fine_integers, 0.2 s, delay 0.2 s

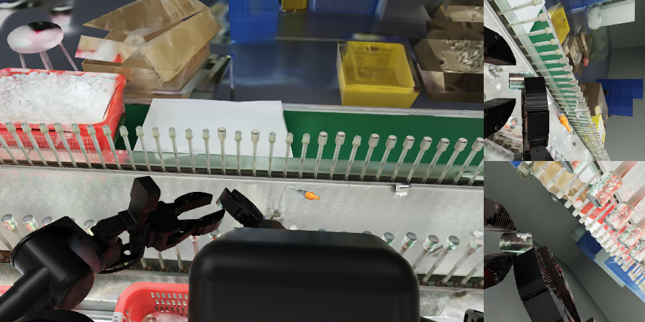R 457 86 378, 76 65 0, -44 53 72, 26. L 434 122 365, 61 -72 -34, -76 -64 0, 41. Camera -48 37 1063, 67 3 -75, 5 -100 0
45716,8612,37771,899,17007,11666,2565,43368,12210,36515,20288,-9410,14232,4129

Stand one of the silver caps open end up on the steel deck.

45609,8598,37948,4940,17225,14907,1454,43277,12139,38572,20271,-9444,14258,4192
